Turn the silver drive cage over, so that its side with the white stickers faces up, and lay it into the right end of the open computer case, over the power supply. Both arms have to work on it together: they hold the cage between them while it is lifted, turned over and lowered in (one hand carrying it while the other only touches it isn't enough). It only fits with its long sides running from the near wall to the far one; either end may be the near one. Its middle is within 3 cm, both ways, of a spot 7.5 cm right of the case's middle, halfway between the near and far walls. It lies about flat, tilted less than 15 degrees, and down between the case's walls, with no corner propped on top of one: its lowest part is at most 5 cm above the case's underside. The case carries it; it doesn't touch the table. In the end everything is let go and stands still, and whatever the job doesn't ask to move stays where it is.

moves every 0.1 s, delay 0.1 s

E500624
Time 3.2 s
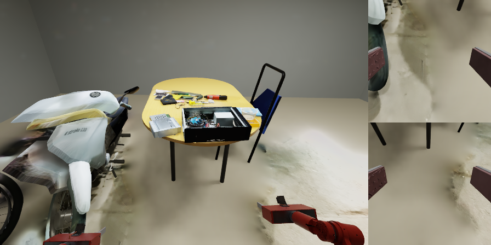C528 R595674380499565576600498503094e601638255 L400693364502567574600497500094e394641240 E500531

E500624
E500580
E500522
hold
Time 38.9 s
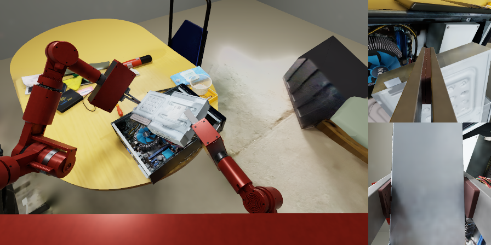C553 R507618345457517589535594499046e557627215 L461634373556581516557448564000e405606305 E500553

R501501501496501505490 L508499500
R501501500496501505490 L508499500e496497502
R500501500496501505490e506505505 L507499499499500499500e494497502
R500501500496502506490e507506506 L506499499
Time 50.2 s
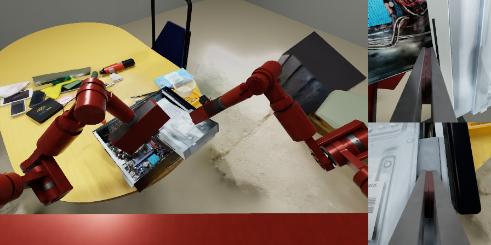C553 R513639357456584533576515563000e597607300 L487640324545589503572462558000e409613293 E500553

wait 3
R499500499 L501500502
L501500501
hold
hold
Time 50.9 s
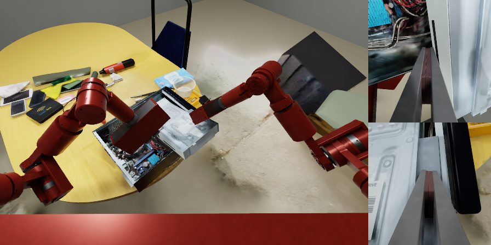C553 R513639357457584533576515563000e597607300 L487640325545589503572462559000e409613293 E500553

R496500495 L505499505
R495500493 L506499507
R496500495 L504499504
R496500496 L503499502
R496499496 L503499503
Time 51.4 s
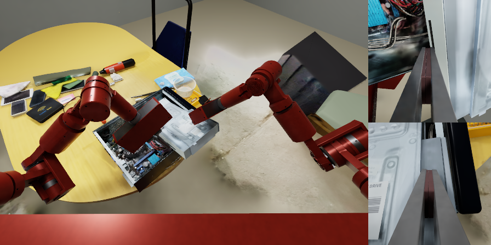C553 R513639357458584534577513562000e596607300 L489640326544590502572463559000e410612294 E500553

R496499496 L502499503
R496500496 L502499502
R496500496 L502499502
R496499496 L502499502
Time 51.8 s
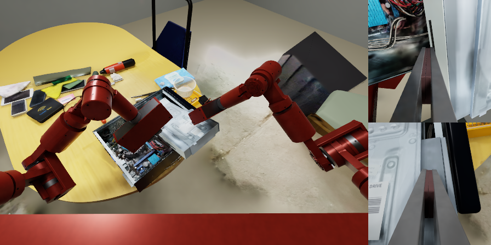C553 R513639357458584535577513562000e596607300 L489641326544590502573464558000e411611294 E500553

R496499496 L502499502
R495495498 L500494503
R493490500 L498489504
R490489502 L497488507
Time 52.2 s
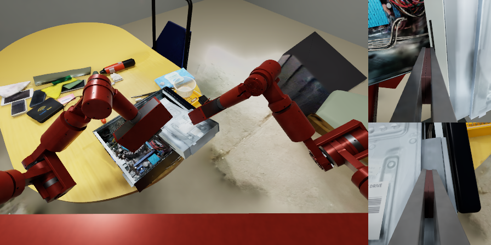C553 R513638357459585534577512562000e595606300 L488640326543590501573465559000e411611295 E500553

R489490504500499501500e482500498 L497489511
R488493506e479502496 L496493512501499500500
R487496506499498502500 L496495512e492491507
R490497502 L499496509e492493506
